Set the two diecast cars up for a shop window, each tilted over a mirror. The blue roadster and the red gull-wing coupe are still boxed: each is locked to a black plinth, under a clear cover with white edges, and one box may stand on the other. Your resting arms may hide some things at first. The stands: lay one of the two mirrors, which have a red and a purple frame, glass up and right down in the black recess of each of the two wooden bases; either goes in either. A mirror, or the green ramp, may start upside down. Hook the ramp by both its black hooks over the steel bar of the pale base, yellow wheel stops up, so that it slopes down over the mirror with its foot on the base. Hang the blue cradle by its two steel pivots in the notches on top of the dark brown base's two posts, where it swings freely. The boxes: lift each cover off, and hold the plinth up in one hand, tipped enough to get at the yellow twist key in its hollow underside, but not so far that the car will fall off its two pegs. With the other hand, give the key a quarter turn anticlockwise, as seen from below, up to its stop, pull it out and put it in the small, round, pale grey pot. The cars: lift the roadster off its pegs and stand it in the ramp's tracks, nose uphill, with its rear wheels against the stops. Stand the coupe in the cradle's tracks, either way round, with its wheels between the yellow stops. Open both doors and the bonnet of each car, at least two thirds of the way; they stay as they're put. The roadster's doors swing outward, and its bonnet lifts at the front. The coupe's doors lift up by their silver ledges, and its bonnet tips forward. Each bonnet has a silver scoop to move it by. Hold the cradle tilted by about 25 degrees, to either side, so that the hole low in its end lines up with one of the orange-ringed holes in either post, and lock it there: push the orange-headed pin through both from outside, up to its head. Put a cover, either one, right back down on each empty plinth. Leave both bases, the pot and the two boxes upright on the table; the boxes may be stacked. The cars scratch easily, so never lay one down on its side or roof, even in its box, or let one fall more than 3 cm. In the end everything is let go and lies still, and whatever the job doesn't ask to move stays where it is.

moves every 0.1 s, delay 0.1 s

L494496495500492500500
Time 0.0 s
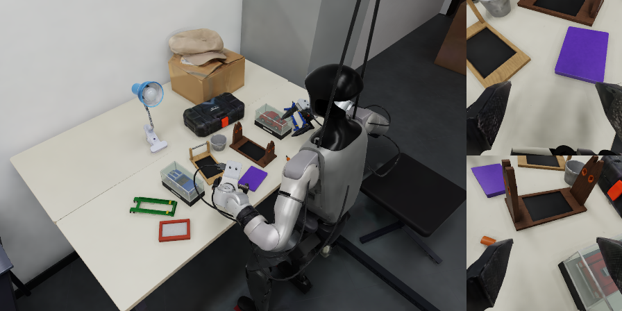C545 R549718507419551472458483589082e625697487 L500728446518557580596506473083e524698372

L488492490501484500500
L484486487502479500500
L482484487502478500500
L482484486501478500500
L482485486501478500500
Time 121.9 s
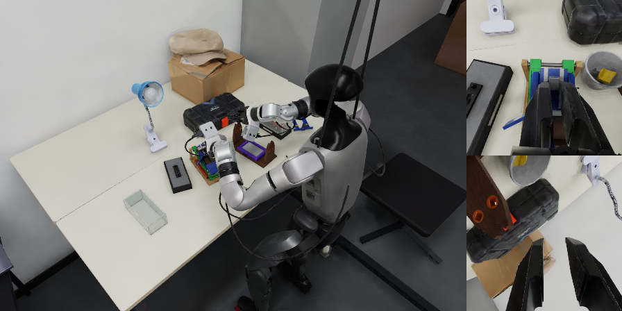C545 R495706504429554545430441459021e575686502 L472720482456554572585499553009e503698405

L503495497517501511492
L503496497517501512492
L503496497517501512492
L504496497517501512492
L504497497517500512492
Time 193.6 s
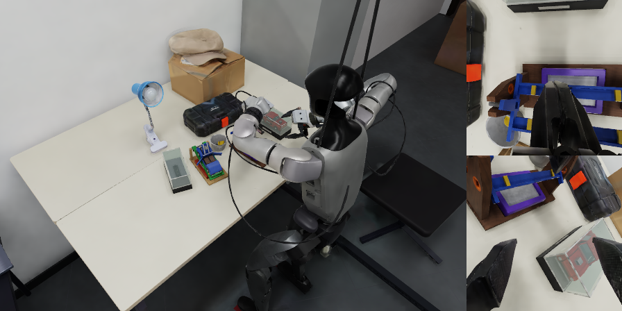C545 R545716506420556522487448584077e623663497 L518720505511591540571521433000e507672443

R506507511487517505500
R506507512486519505500
R506507513486520506500
R506506514486521505500
R506505514486521506500
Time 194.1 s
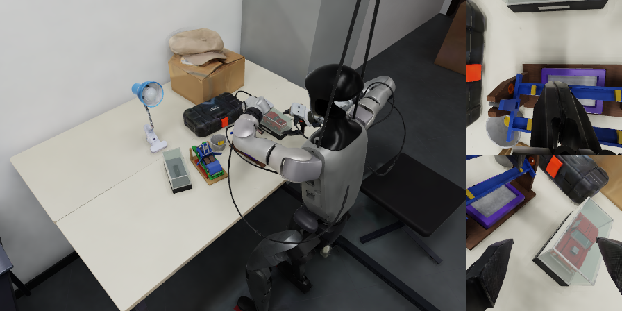C545 R546716513422552534515463591082e623666498 L518720505511591540571521433000e507672443

R507506514486521505500e503513499
R506504515486521506500e503513499
R506504515487520506500
R506504510492513503500
R506504508492512503500
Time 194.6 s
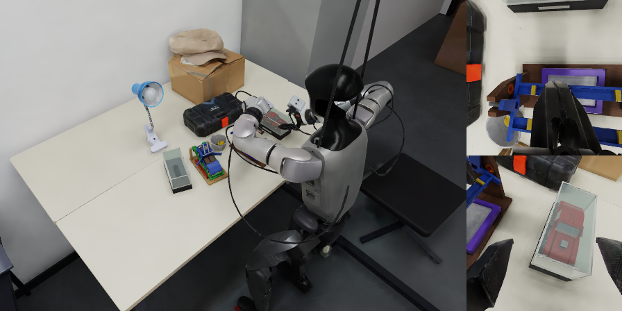C545 R547716519429552547544482588082e623671498 L518720505511591540571521433000e507672443

R506504508492513503500
R505504509491514504500
R504503505494509503500
R503501506495508503500
R503500507494509504500
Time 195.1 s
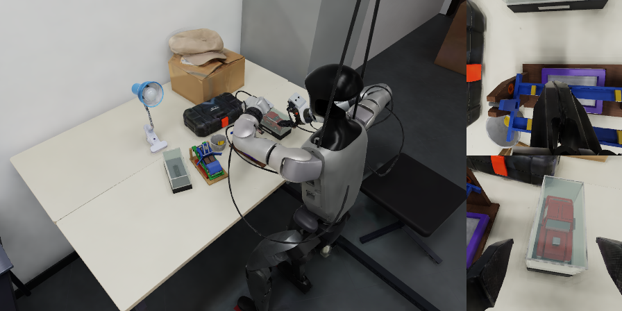C545 R548717522434554552558493581082e623674498 L518720505511591540571521433000e507672443

R503501508493512504500
R503500507494510504500
R502501504497506502500
R503501502499503501500
R502502501
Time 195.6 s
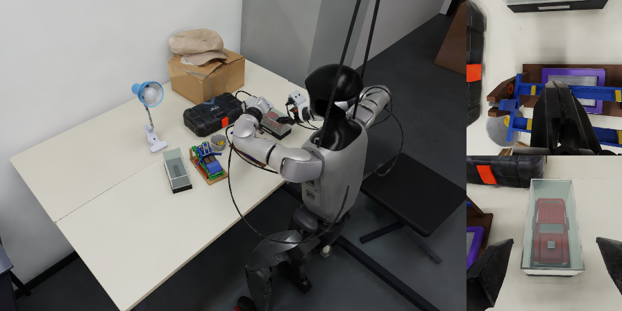C545 R549717525438555556568501574082e622675499 L518720505511591540571521433000e507672443

R502501500
R502502500
R502502499
R502503499
R502503499
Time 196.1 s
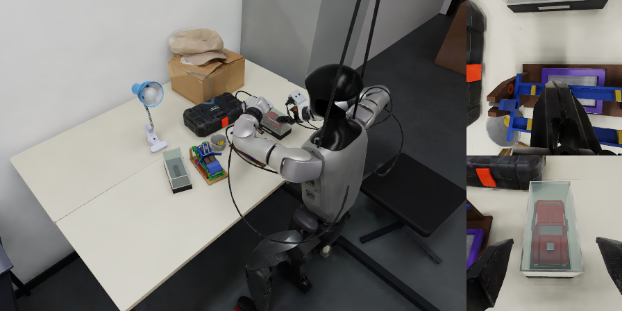C545 R548717525438554557568501573082e622675499 L518720505511591540571521433000e507672443

R502503499
R501502499
hold
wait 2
R496509503
R493515506500501499500
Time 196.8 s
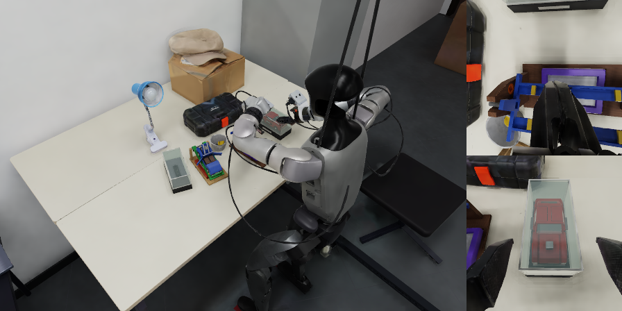C545 R549717525438555557568502573082e622676499 L518720505511591540571521433000e507672443

R492517509
R492510510502501500500
R495505507
R494502506
R493501505
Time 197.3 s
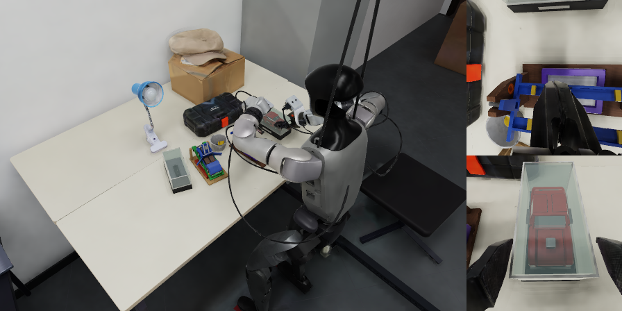C545 R547725527441557557570501571082e620683499 L518720505511591540571521433000e507672443

R492502506
R492502506501500501500
R492502505
R492502505
R493499505
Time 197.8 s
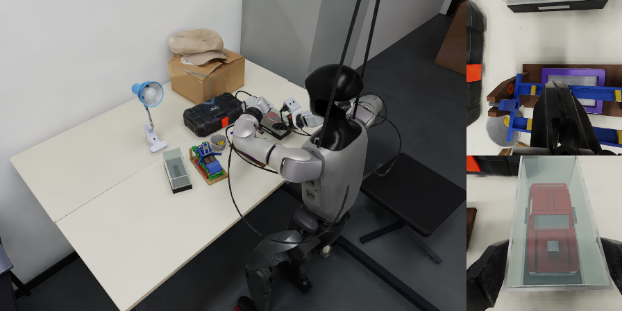C545 R546728528441557557570501571082e618685499 L518720505511591540571521433000e507672443

R494496504
R495495503
R495494502
R495494502
R495494502
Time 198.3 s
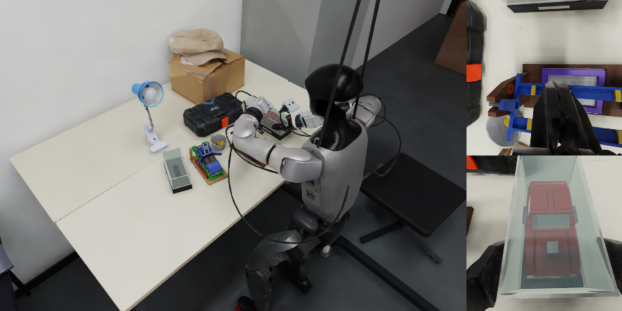C545 R545729529441557558570501571082e617686499 L518720505511591540571521433000e507672443

R496495501
R498497501
hold
hold
hold
R499499500501501500460
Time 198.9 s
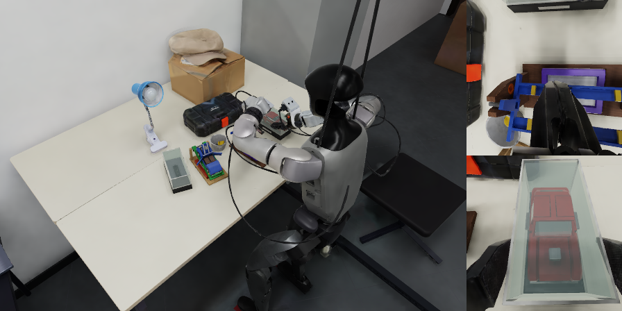C545 R544728529440556558570501571082e617686499 L518720505511591540571521433000e507672443

R499500500500501500460
R500500500500501500460
R500500500500500500460
R500500500500500500460
hold
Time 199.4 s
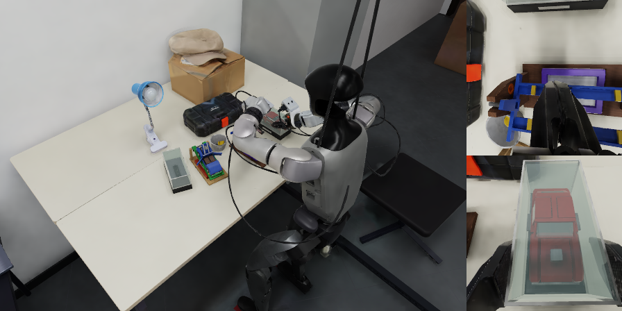C545 R544728529440555558570501571068e617686499 L518720505511591540571521433000e507672443

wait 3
R500496500
R500492500
R500481500
R499471500
R498464501
R497463500
R497470500
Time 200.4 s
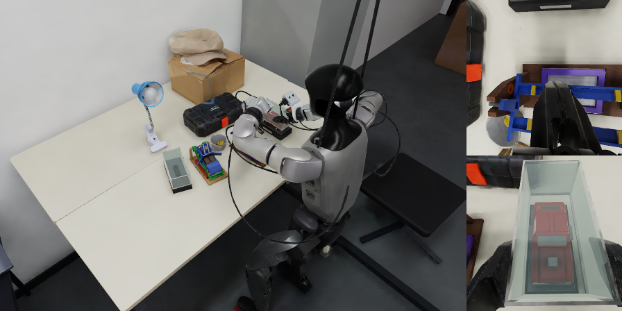C545 R545719529441557558570500571068e618680501 L518720505511591540571521433000e507672443

R497475499
R499480514501498503490
R500480529503496503490e505489499
R501481537503496503490e503492499
R506490540504496501490
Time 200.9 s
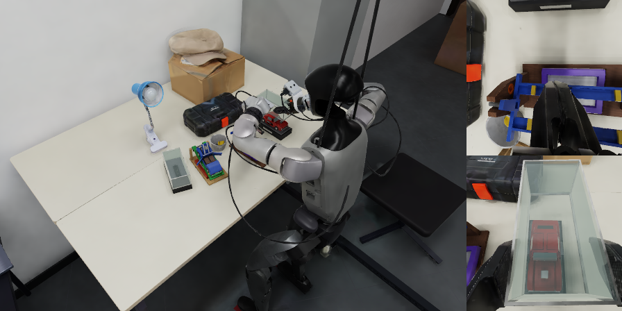C545 R544710534438555556567501574068e619674501 L518720505511591540571521433000e507672443

R512502541503495499490
R514506540503496499490
R517514536502496499490
R517522531501495499490
R515522527501496500490
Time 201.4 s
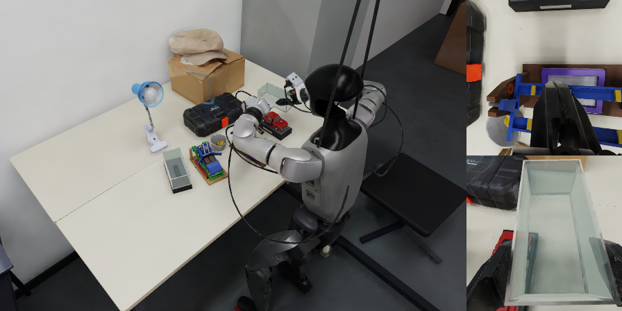C545 R548714548434555551560499580068e619674501 L518720505511591540571521433000e507672443

R517525523500497500490
R516525518500497501490
R514522515500497501490
R513518512
R509515509
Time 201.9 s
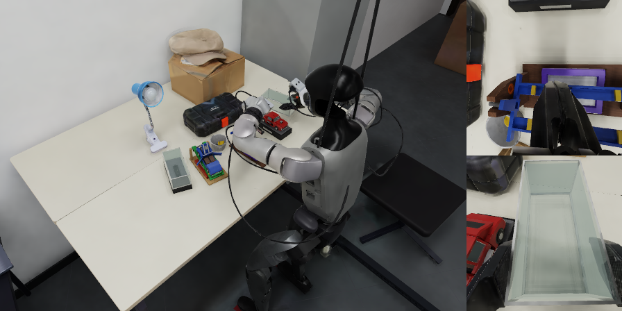C545 R553725555430556545554501584068e617680501 L518720505511591540571521433000e507672443

R505511507
R505510505501501501490
R504507505
R503505504
R504507504
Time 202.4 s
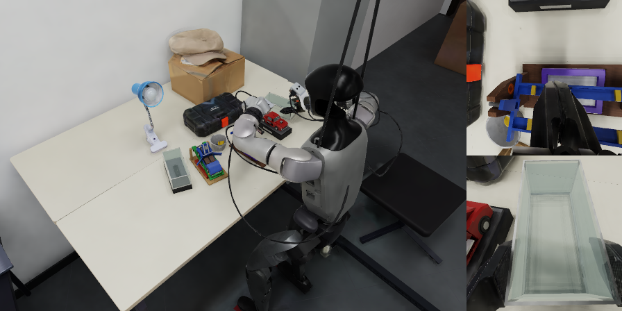C545 R554731556430556544554501584068e615684501 L518720505511591540571521433000e507672443

R504506504
R504505504
R503502503
R503499503
R503499503
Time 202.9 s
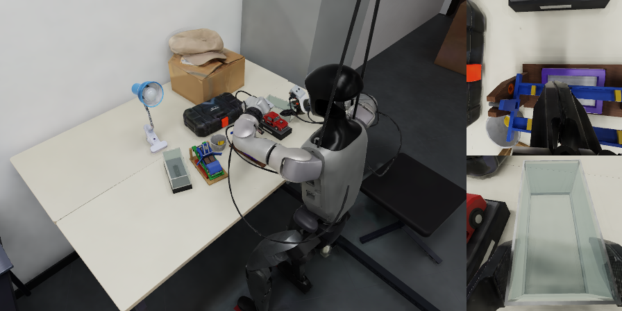C545 R554734556430556544554501584068e614686501 L518720505511591540571521433000e507672443

R503499503
R504499503
R503499502
R502499502
R502499501
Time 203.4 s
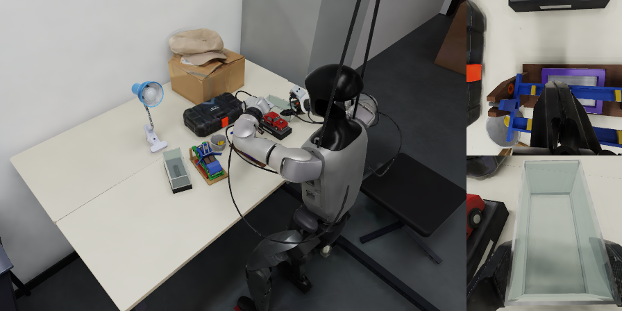C545 R554734557430555545554501584068e615686501 L518720505511591540571521433000e507672443

R502499501
hold
hold
hold
R499500500499499500516
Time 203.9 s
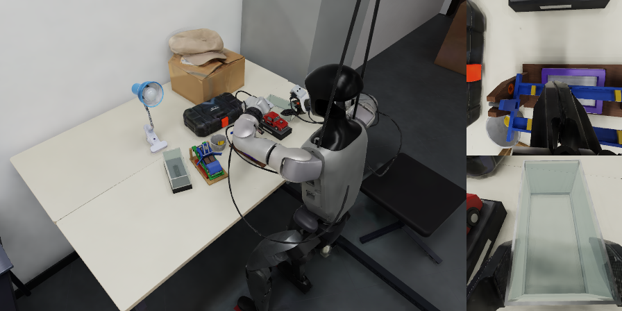C545 R555733557430555545555500584068e615686501 L518720505511591540571521433000e507672443

R499500500499499500516
R500501500500500500513
hold
hold
R499502498
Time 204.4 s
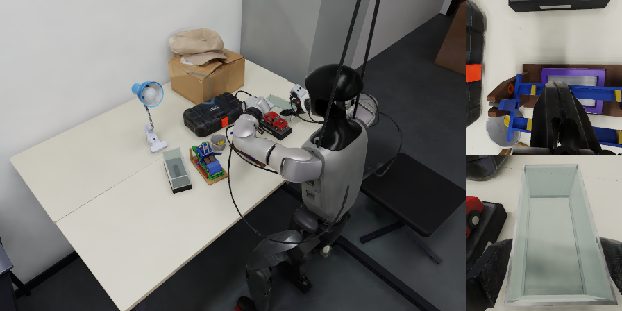C545 R555733557429554545554501584082e615686501 L518720505511591540571521433000e507672443

R500502499
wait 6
R511491493
R521483486
R519467481498505500500
R507453482497510501500
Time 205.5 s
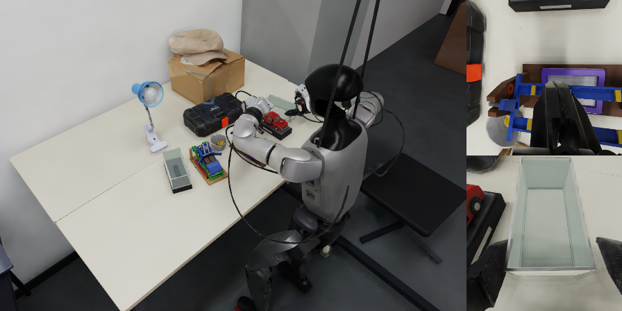C545 R561730555432556546555499583082e619681499 L518720505511591540571521433000e507672443

R495459474494508498500
R487474465491504496500
R486485462491501494500
R488494461491500492500
R486498460492498492500
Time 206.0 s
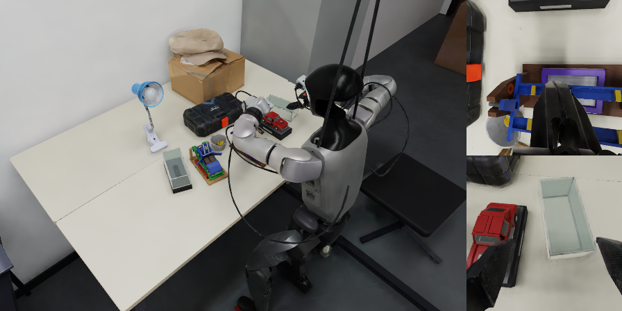C545 R559716543440564547562501578082e624666497 L518720505511591540571521433000e507672443

R485499461493497493500
R486506462495498494500e498519504
R486513462496498496500e498529505
R486513466498499498500
R494519477503502500500
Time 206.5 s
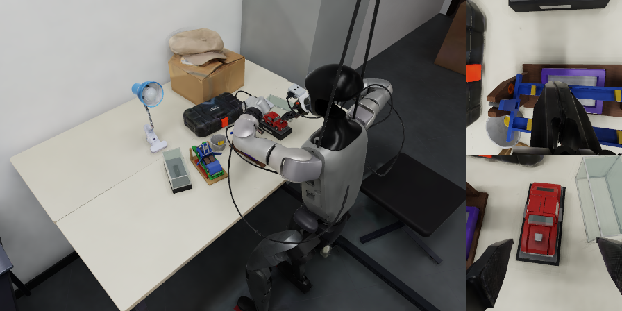C545 R552718527443572540560503580082e622671499 L518720505511591540571521433000e507672443

R496522485505504503500
R498520493507506505500
R499517495506505504500
R500510497504503503500
R502509499504503503500
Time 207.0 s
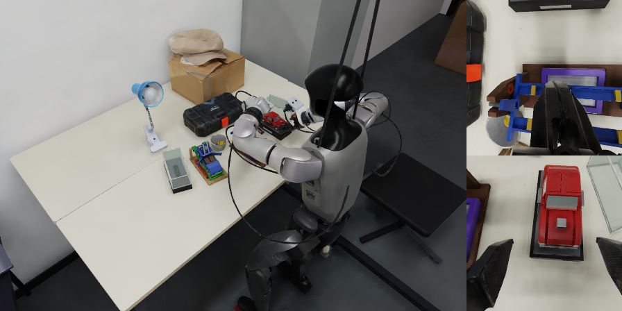C545 R550726521443567547564501576082e622682498 L518720505511591540571521433000e507672443

R503510500503503503500
R503511499503504504500
R503510501503504503500
R503511501503504503500
R504511501504503503500
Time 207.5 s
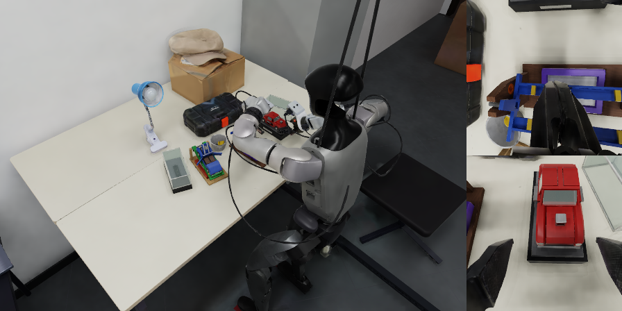C545 R550729522442561553568502573082e622687495 L518720505511591540571521433000e507672443

R504510500503503502500
R503506499
R502504498
R503503497
R502503496
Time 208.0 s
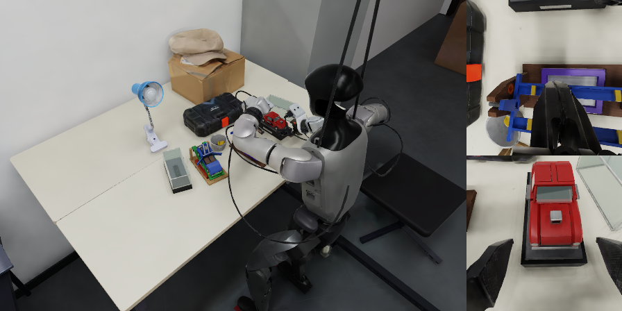C545 R550731523442557558571501571082e623690493 L518720505511591540571521433000e507672443

R502503496
R502503496
R502503496
R500501497
R500500498
hold
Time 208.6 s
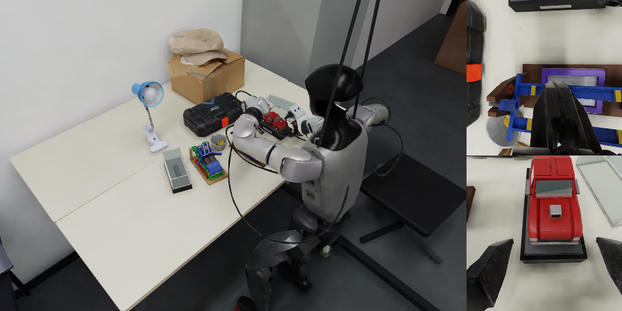C545 R551732522442558557571501571082e623691493 L518720505511591540571521433000e507672443

hold
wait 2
R495506505
R491510510
R489512513
R489508513
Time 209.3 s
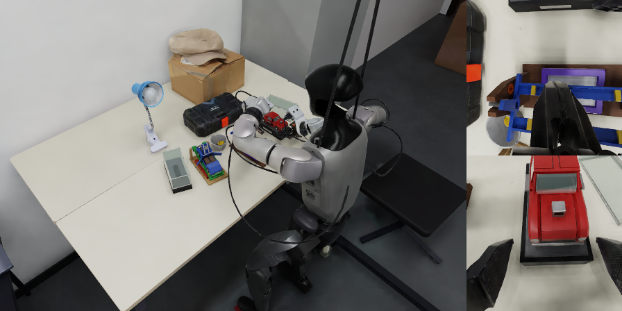C545 R549734523443559557571502570082e622692493 L518720505511591540571521433000e507672443

R492504509
R493503508
R492501508
R491501509
R492501509
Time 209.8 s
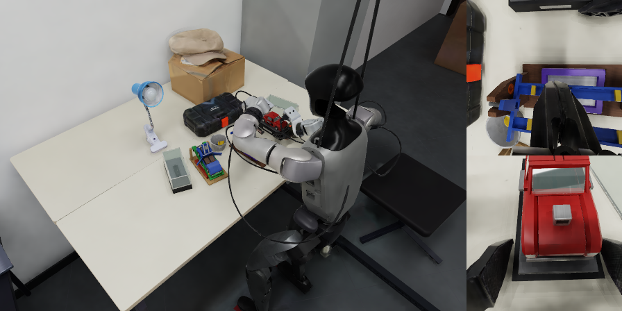C545 R547738526443559557571501570082e618695493 L518720505511591540571521433000e507672443

R492501508502499502500
R492501508
R492498507
R493496505
R495495504
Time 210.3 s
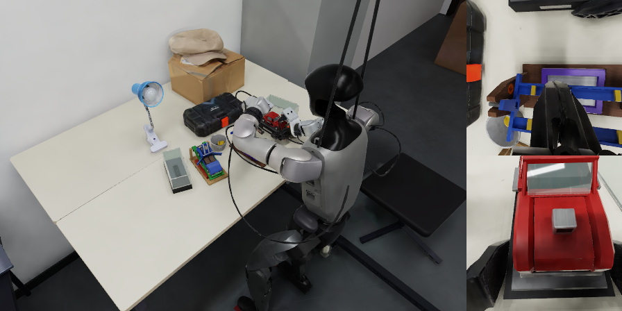C545 R546740528442559557571501570082e617697494 L518720505511591540571521433000e507672443

R495495503
R495495503
R495495503
R496496502
R498498501
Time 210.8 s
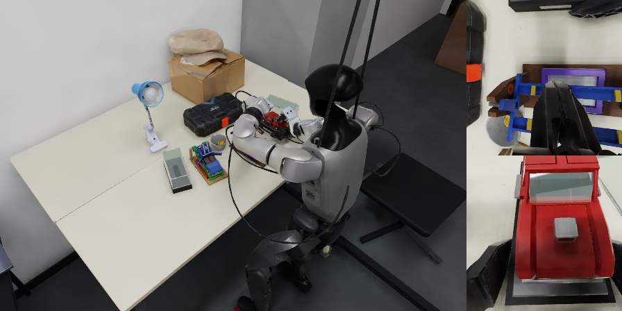C545 R545739529442558557571501571082e616697494 L518720505511591540571521433000e507672443

hold
hold
hold
R500499501500500500460
R500500501500500500460
R500500500500500500460
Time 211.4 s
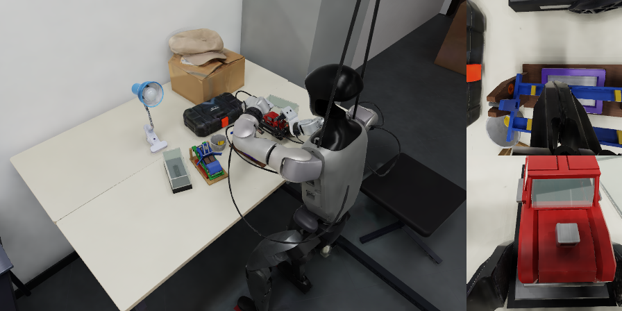C545 R544739529441557557571501571070e616697494 L518720505511591540571521433000e507672443

R500500500500500500460
R500500500500500500460
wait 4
L499485497504501499500
L499470495509502497500
L501459494513503496500
